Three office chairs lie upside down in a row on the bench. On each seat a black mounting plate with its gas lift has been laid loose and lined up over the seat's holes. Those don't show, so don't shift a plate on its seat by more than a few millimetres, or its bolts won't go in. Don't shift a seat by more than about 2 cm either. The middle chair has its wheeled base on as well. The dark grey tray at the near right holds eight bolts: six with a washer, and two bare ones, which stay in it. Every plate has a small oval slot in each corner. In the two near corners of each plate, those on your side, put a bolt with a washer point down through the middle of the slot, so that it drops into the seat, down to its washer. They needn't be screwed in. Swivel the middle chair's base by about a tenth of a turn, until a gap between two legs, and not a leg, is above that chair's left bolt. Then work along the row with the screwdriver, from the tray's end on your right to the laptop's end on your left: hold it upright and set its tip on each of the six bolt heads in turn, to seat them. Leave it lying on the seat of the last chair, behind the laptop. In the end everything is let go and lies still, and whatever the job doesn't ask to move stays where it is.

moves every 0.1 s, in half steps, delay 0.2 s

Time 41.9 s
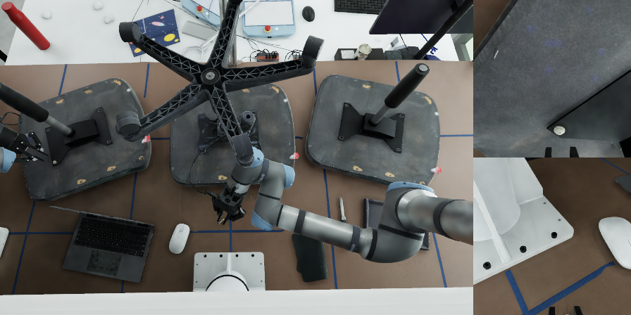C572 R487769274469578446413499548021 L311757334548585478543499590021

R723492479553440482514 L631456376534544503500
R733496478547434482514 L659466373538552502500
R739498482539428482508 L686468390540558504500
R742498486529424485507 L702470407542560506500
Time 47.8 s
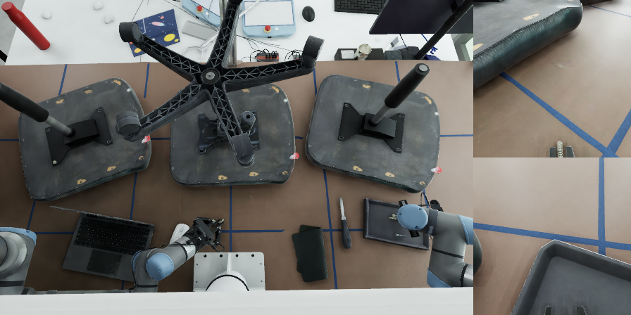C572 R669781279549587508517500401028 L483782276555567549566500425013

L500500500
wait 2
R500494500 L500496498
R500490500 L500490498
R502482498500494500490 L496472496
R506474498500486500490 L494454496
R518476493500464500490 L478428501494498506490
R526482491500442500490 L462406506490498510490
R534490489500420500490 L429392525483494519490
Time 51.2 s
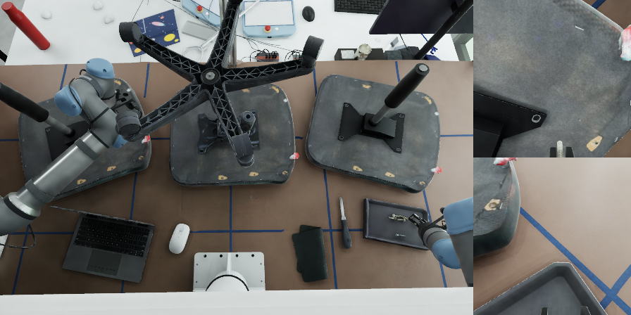C572 R676774275537586536571499430035 L373750352471589465572496430013

R479494515503598480490 L484544507496500506490
R477496517503602478495 L494534502
R475496517503604478500 L498522502
R475496517503604478495 L500514500
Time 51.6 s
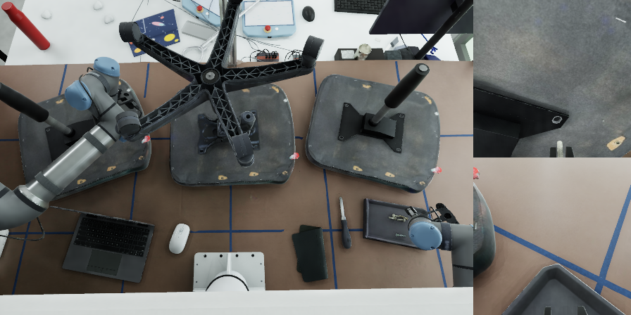C572 R674774277554582520542494410029 L368754355464585461572498430013

R473494517503604478500 L500508500
R475494515503604478500 L500504500
R473496515503604478500
R473496515503604478500
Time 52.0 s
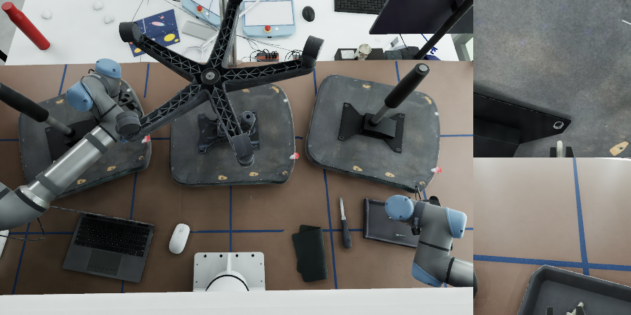C572 R672774278565576495500493400024 L368756355464585461572498430013

R473496515503602478500
R475496515501588482500
R479496513501574484500
R484496509502550490500
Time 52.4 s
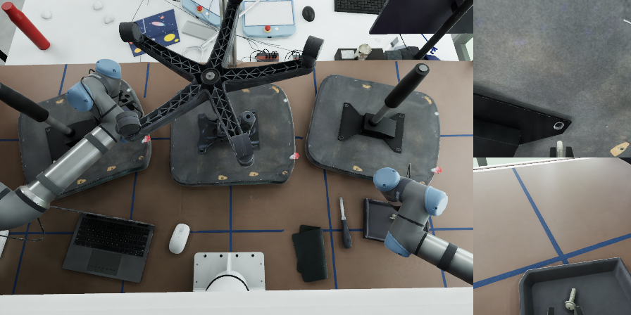C572 R669774280564570468459496409023 L367756355464585461572498430013

R490498506502532494500
R494498504500518496500
R496498502500510498500
hold
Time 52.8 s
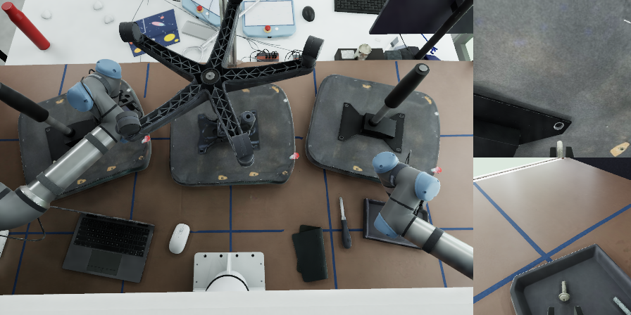C572 R667773281558567454438499422023 L367756355464585461572498430013

hold
hold
hold
hold
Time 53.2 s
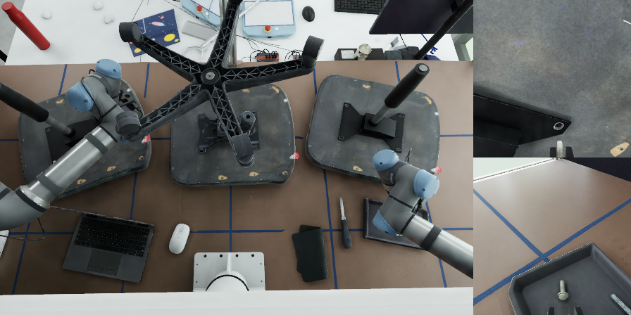C572 R667773281557567452436500424023 L367756355464585461572498430013

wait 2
R508506494
R515510487
R531522473
R544530460
R546536458
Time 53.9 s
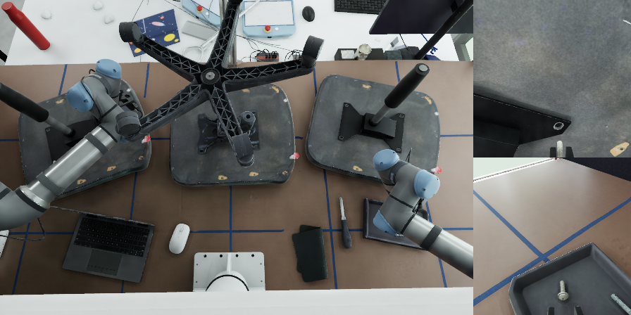C572 R667774281557567452435500424023 L367756355464585461572498430013

R546538458
R535532469
R523526477
R513516485
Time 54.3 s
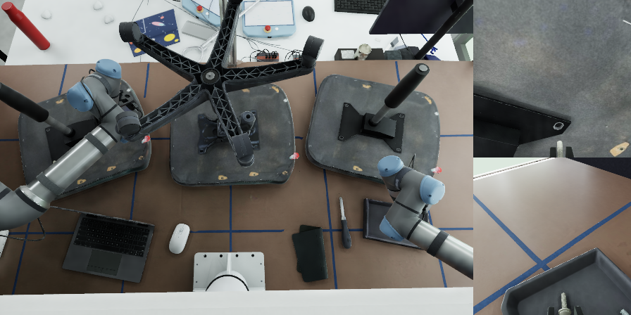C572 R672777276557567452435500424023 L368756355464585461572498430013

R508510492
R506506494500498500478
R504502496500498500478
R502502498500498500478
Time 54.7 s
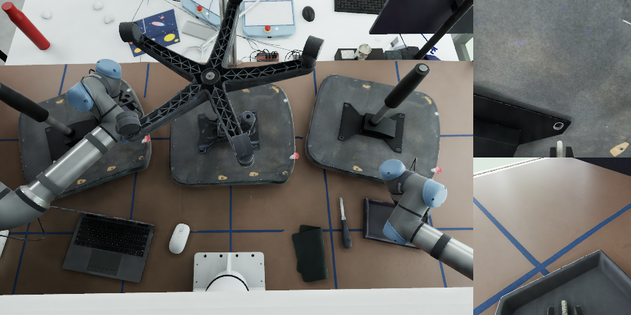C572 R674780275557567452435500424023 L368756355464585461572498430013

R502500498
R500500500500500500487
R500500500500500500487
R498498500500500500487
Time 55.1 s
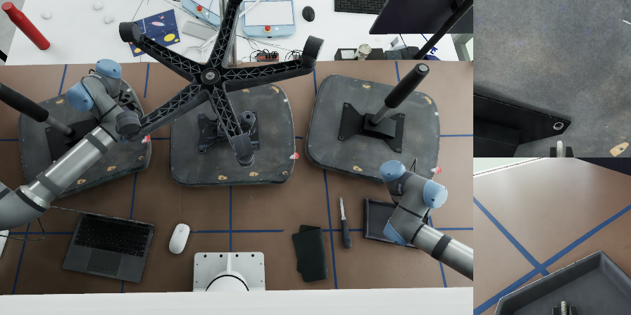C572 R675780274557567452436500423013 L368756355464585461572498430013

hold
L500504500
L500506500
L500506500
L500508500
L500510500
L502510500
L502510498
L504510498
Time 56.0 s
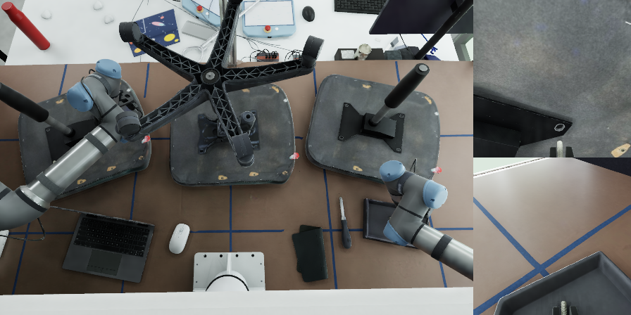C572 R675780274557567452436500423013 L367757356464585461572498430013

L504510498
L504510500
L504510500
L504510500
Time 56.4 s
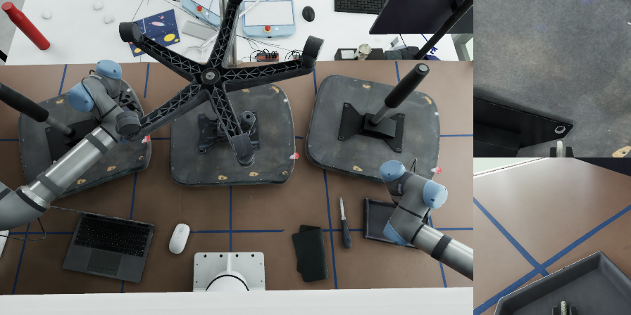C572 R675780274557567452436500423013 L367758356464585461572498430013

L504510500
L504510500
L502510498
L502510498
